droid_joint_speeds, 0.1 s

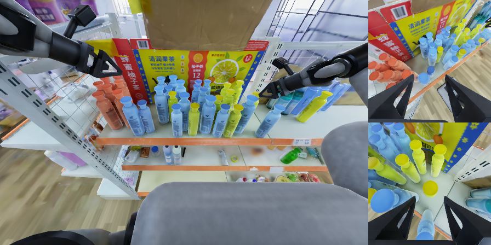R joints -10 66 22 -128 49 73 -37, 534 -307 204, 55 35 -76, 54 -84 0, 62. L joints -96 98 -74 -116 79 36 -32, 440 288 344, 63 -44 -64, -57 -82 0, 69. Torso joints 704. Base. Camera 66 60 494, 69 0 -72, 1 -100 0

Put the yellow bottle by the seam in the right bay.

[-0.21, -0.26, -0.61, 0.22, -0.23, -0.18, 0.15, 0.30, 0.00, 0.00, 0.00, 0.00, 0.00, 0.00, 0.00, 0.22, 0.000, 0.000, 0.000, 0.00]
